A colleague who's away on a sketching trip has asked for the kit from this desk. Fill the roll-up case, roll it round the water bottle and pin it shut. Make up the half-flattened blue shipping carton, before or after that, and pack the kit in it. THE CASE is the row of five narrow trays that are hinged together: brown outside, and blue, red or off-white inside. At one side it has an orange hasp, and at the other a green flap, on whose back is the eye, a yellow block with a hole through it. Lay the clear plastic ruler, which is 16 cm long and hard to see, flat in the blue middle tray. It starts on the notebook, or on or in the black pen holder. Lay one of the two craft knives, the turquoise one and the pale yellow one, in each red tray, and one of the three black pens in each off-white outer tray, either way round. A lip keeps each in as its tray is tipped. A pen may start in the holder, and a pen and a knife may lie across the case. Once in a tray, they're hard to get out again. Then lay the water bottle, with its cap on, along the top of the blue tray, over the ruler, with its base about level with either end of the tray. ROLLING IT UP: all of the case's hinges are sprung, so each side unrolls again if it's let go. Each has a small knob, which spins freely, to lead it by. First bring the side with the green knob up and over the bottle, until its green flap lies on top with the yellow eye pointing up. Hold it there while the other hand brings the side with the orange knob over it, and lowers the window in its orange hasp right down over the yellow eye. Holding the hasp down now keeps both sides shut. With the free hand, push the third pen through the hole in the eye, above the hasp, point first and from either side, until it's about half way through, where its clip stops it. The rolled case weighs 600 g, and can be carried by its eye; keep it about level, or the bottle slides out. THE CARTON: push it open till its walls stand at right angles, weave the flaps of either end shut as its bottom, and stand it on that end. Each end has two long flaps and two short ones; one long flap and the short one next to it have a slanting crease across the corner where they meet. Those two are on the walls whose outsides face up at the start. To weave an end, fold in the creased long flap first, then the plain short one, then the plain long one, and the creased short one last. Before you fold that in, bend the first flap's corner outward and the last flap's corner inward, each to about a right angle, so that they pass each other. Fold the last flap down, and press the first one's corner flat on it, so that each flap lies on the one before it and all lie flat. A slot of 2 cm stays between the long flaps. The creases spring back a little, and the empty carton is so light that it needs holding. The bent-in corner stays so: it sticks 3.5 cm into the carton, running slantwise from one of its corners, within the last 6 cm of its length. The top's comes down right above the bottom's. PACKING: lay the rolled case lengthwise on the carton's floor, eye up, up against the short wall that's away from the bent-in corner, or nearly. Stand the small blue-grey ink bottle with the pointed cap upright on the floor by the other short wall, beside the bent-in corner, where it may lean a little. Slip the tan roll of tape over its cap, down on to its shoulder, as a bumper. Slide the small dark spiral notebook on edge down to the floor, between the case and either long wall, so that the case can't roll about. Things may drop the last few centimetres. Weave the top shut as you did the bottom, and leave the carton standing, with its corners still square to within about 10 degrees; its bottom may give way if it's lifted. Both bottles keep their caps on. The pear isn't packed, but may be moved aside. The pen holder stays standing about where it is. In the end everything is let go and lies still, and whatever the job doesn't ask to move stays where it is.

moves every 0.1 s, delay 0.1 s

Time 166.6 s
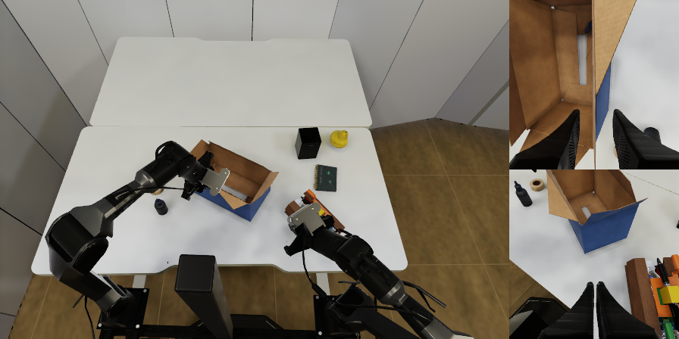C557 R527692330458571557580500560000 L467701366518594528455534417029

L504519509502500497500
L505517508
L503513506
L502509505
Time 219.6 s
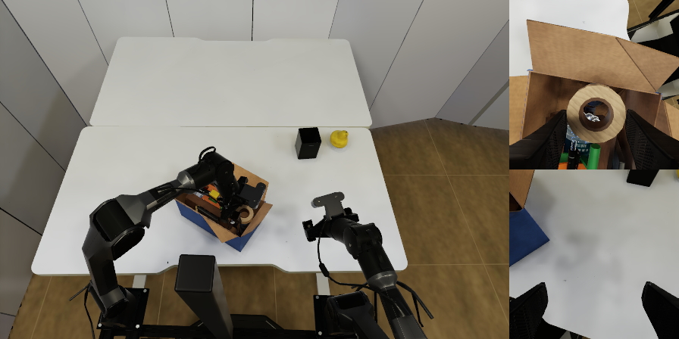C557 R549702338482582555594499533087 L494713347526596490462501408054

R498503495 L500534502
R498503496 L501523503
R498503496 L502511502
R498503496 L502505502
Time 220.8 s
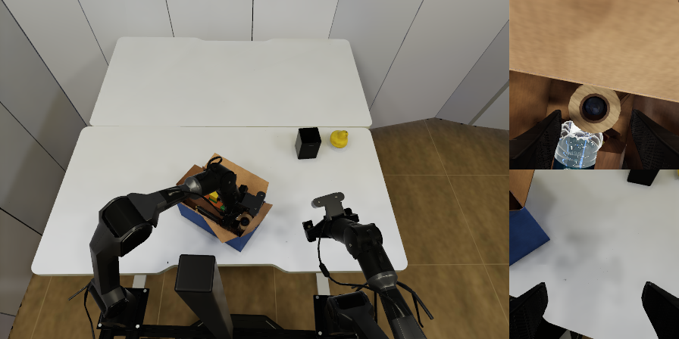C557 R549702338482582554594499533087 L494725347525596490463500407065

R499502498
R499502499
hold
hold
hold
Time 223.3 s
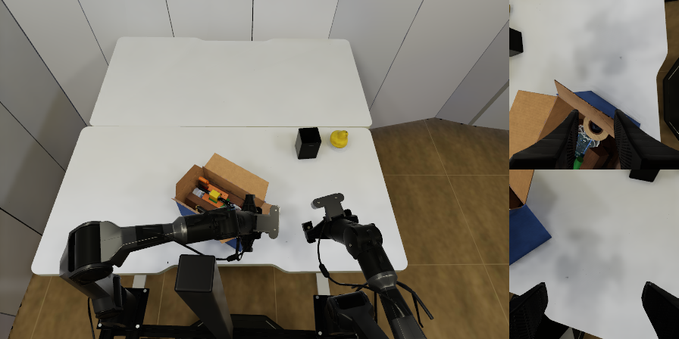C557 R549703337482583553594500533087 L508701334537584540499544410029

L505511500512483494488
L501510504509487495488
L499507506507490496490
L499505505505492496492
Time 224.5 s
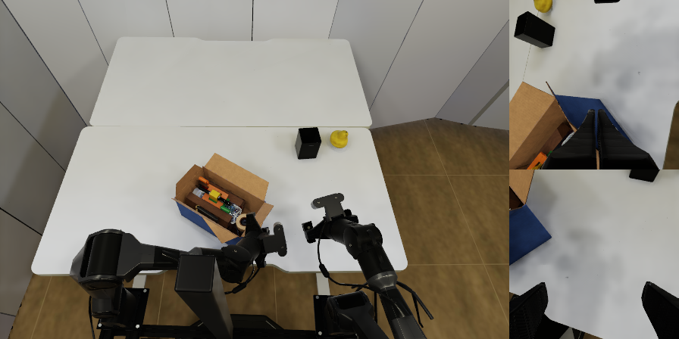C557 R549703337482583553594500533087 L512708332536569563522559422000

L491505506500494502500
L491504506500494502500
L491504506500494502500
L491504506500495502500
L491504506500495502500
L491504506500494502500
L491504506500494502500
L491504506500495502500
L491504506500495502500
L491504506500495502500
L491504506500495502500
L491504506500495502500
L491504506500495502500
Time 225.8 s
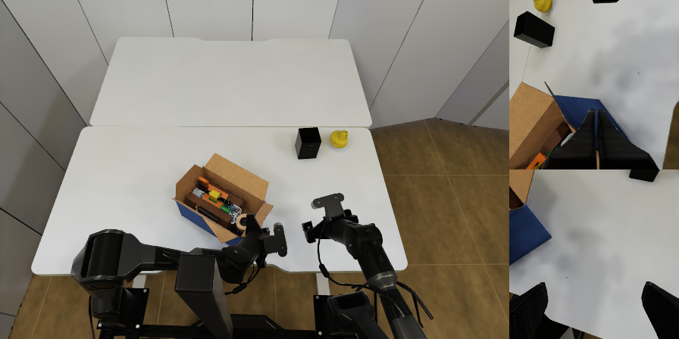C557 R549703337482583553594500533087 L512708332536569563522559422000

L491504506500495502500
L494499505501495503500
L496494504501495503500
L489492507501495503500
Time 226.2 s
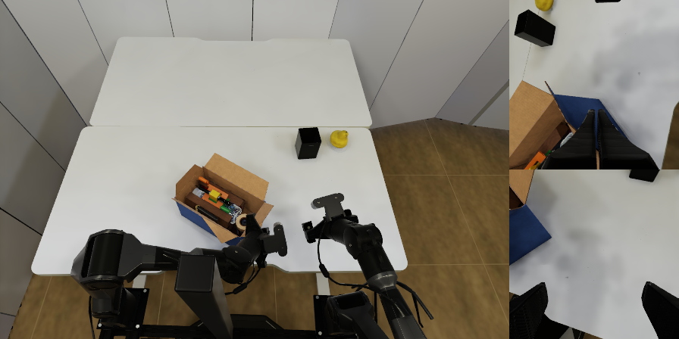C557 R549703337482583553594500533087 L512708332535569563523559423000

L483489510501496502500
L479489513501497502500
L475490514501497502500
L473493514500497502500
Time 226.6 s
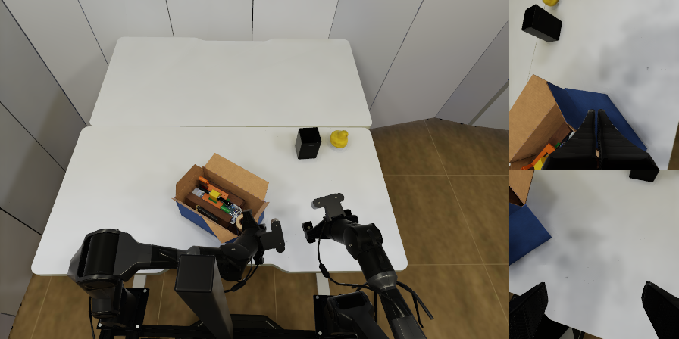C557 R549703337482583553594500533087 L508705335532569565524560424000

L473497513500497503500
L481499508499498502500
L493496502
L502488492500501497500
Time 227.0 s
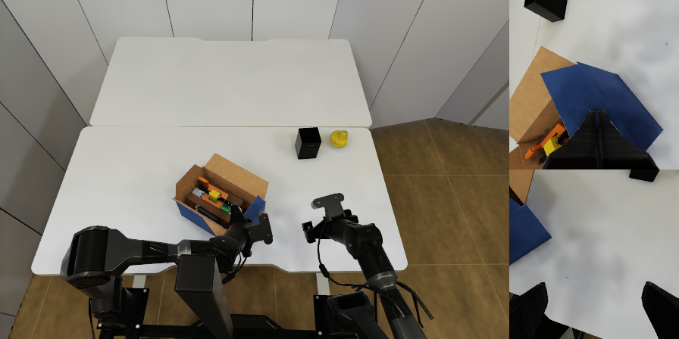C557 R549703337482583553594500533087 L499707339525571566525561425000

L503486485501501496500
L503486482501501495500
L505486486501501495500
L507485488501501494500
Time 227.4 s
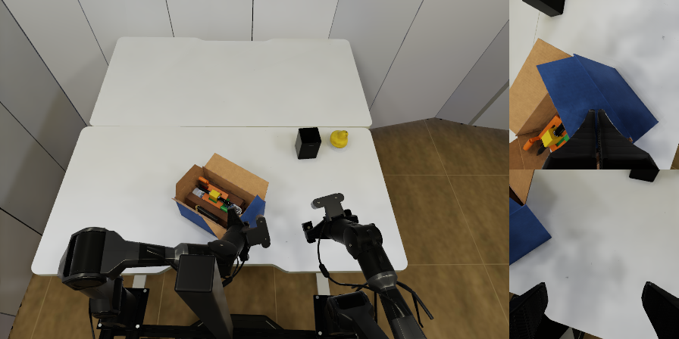C557 R549703337482583553594500533087 L497708336523571566525561425000

L507485489501501494500
L507485488500502494500
L507486488500502495500
L506486488500502495500
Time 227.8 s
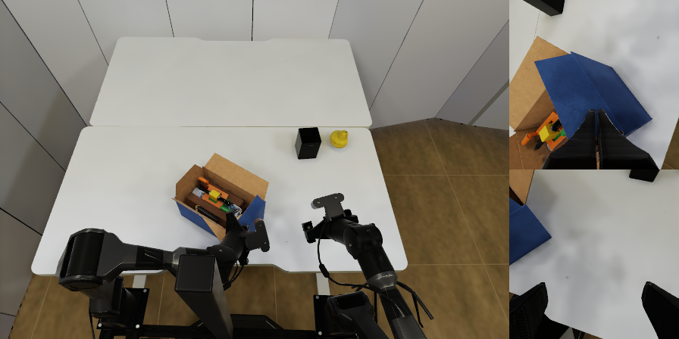C557 R549703337482583553594500533087 L497707334523571566527561425000

L506486487500501495500
L507487489500501495500
L507487493501502495500
L508487495501502495500
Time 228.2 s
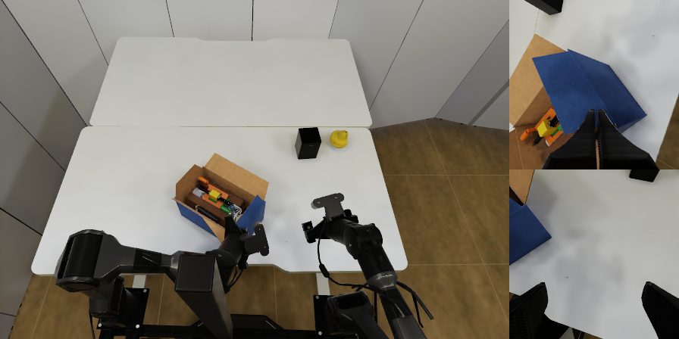C557 R549703337482583553594500533087 L496707331522571566527561425000

L508487496501502495500
L508487496501502495500
L509487497501503495500
L509487497501503495500
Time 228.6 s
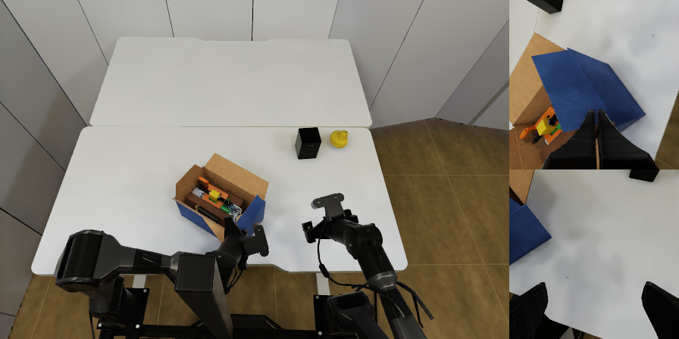C557 R549703337482583553594500533087 L496707331522571566528561425000

L509487497501503495500
L509487497501503495500
L509486497501503495500
L509486497501503495500
L509488497501503495500
L509489498501502496500
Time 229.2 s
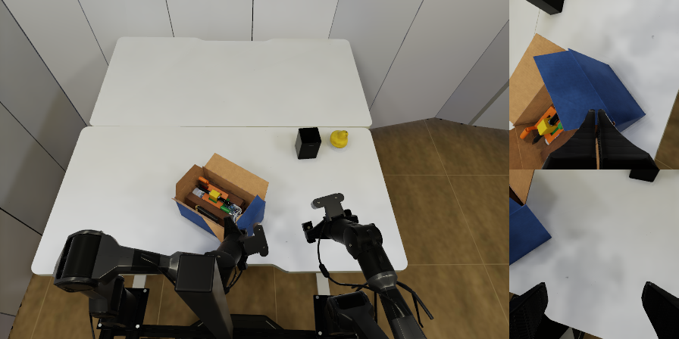C557 R549703337482583553594500533087 L496706331523571566528560425000

L509490498501502496500
L508490498500502496500
L508490498500502496500
L508490498501502496500
L508490498501502496500
L508490498500502496500
L508490498500503496500
L508490498501503496500
L508490498501503496500
L508490498501503496500
L508491498500502496500
L508491498500502496500
L508491498501503496500
L508491498501503497500
L508491498500502496500
L500491503500502498500
L492491509500501499500
L487493511500500500500
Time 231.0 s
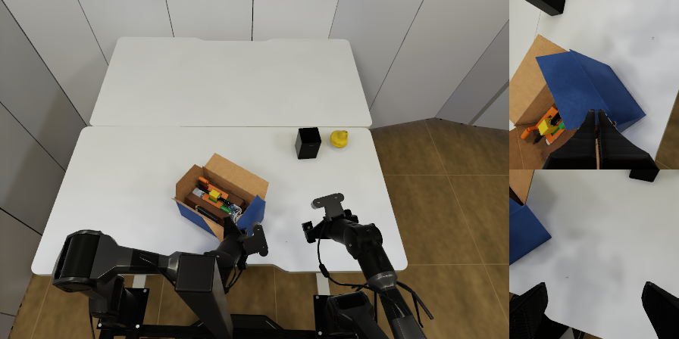C557 R549703337482583553594500533087 L495705331523571567528561426000

L485496512
L488500511499501499500
L490503511498503498500
L496505512495506496500
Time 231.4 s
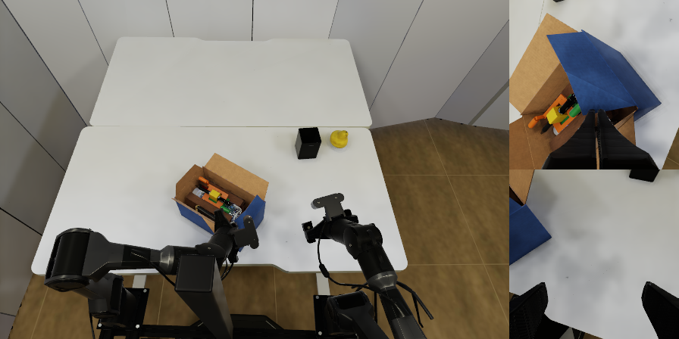C557 R549703337482583553594500533087 L488706336519572567528561426000

L501507512491509494500
L507506511487512493500
L512505509485514492500
L518502507485515490500
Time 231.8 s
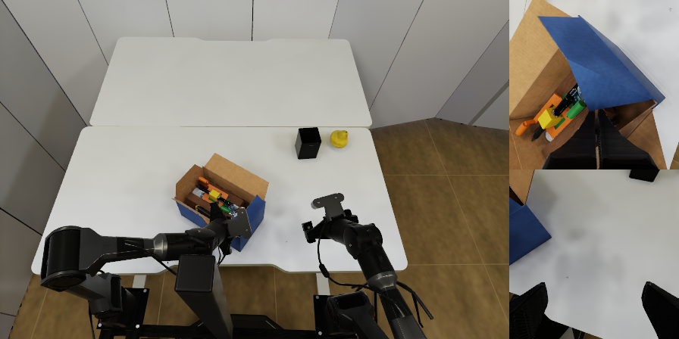C557 R549703337482583553594500533087 L486711340524579557525552418000

L523499507485515488500
L520496505491511491500
L517492503497507493500
L514490502501504494500
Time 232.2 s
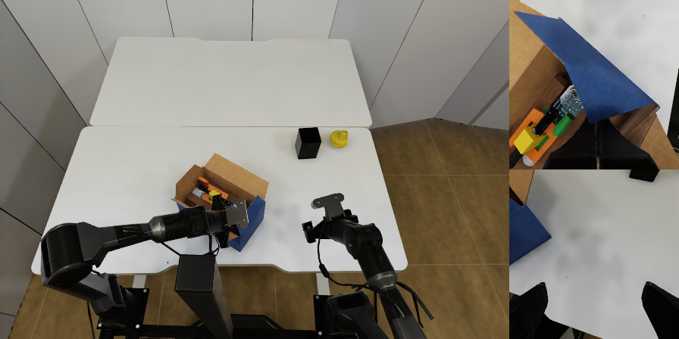C557 R549703337482583553594500533087 L487714342534586539518535408000

L513489503502503495500
L511471507499508490500
L510454511496512485500
L512456521496515481500
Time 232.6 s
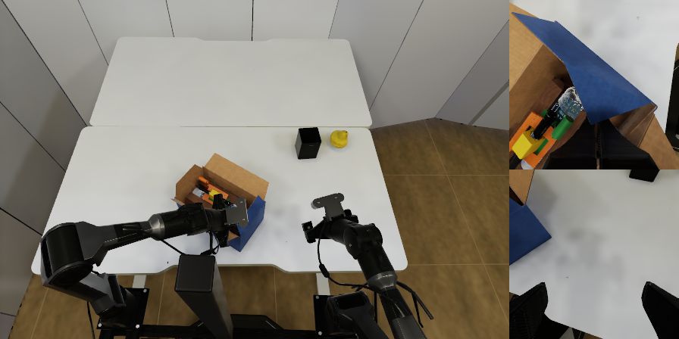C557 R549703337482583553594500533087 L488713342537586534515531406000

L514465526497514481500
L514477528499512484500
L511485520501508489500
L512492514501506492500
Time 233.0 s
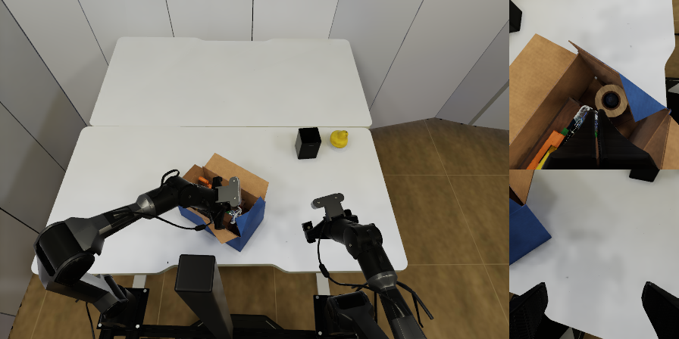C557 R549703337482583553594500533087 L490705349554581522507521402000

L514496511502504494500
L515498511502503494500
L513497511502503494500
L512495513503502494500
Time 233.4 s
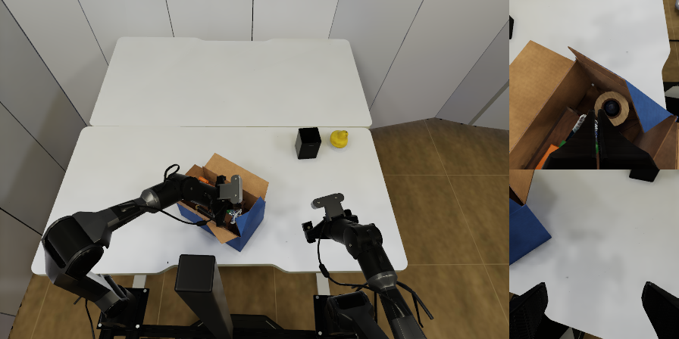C557 R549703337482583553594500533087 L492708350558580516503517402000

L512493514504501494500
L512493514504501495500
L512493514504501495500
L510492513505501495500
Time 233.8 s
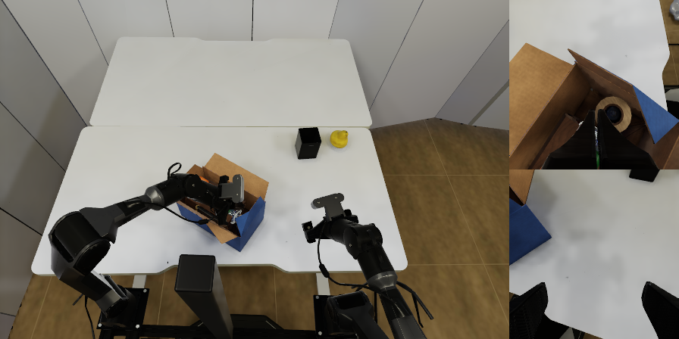C557 R549703337482583553594500533087 L494710351561578513501515401000

L508490511505500496500
L507489510505499496500
L506489509504499497500
L506489509504499497500
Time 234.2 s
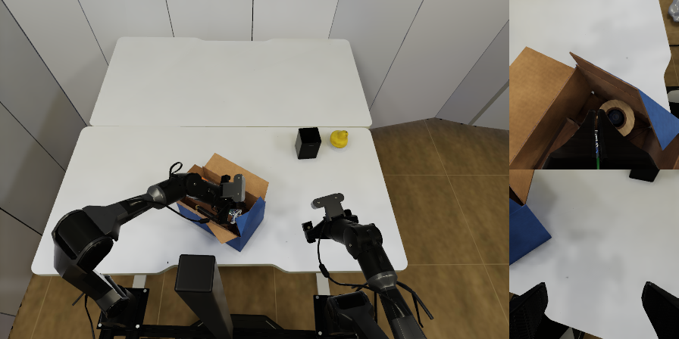C557 R549703337482583553594500533087 L495710352562578513500516401000

L505489509504499497500
L505489509504499497500
L505489509504499497500
L505489509504499497500
L505489509504499497500
L505491508504499498500
L503494505503500498500
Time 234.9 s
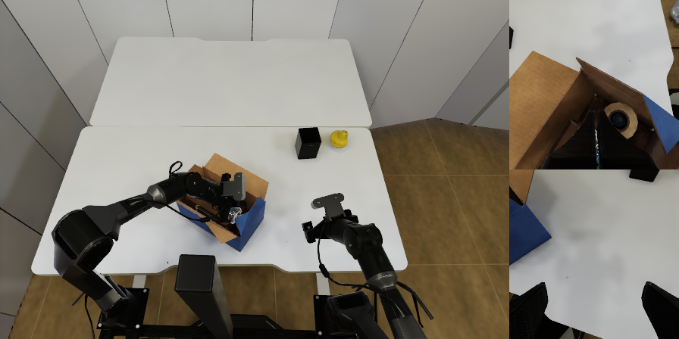C557 R549703337482583553594500533087 L496709353563576514501517401000

L502497502
L501498501
hold
hold
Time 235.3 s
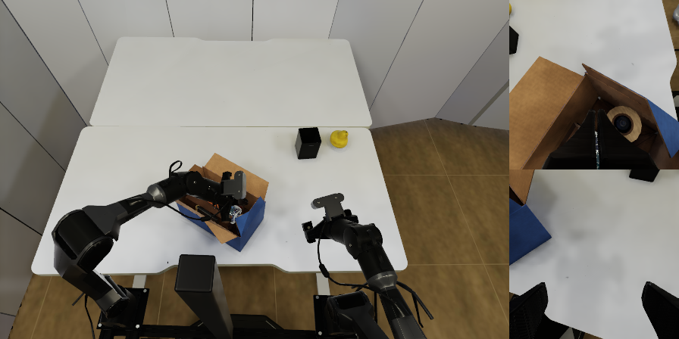C557 R549703337482583553594500533087 L497708354564575515502519402000

L495487488499500503500
L489474476497499505500
L483467464495499507500
L481467456494500508500
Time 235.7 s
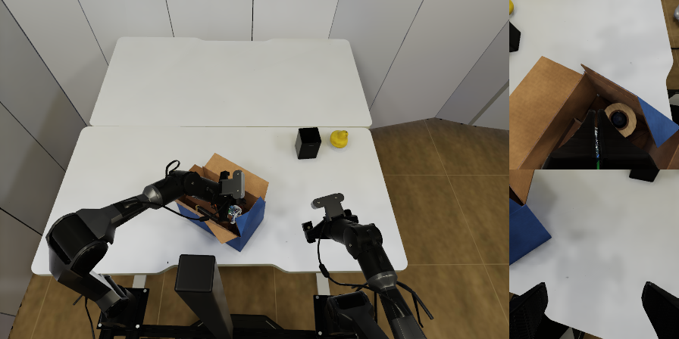C557 R549703337482583553594500533087 L494704351562577516503518402000

L483482455494500508500
L485496457494499508500
L494516472495499507500
L502531486496499507500
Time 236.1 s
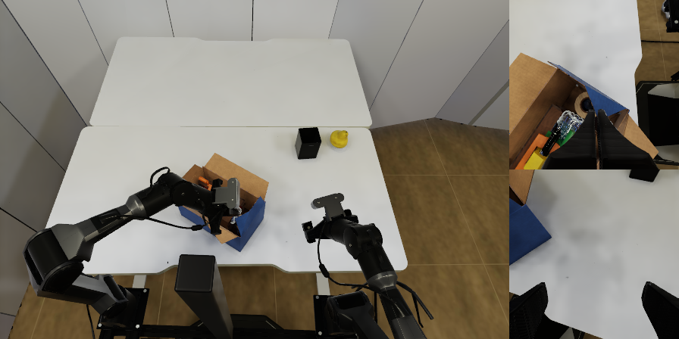C557 R549703337482583553594500533087 L490697338556582512502513401000

L503526495498500505500
L502516498
L500511504
L499513508
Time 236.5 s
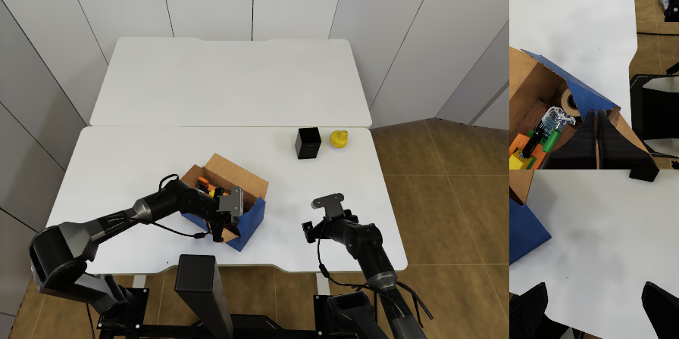C557 R549703337482583553594500533087 L490703336552585510502510401000

L499516512
L500516513
L506515511
L511513509500500500500
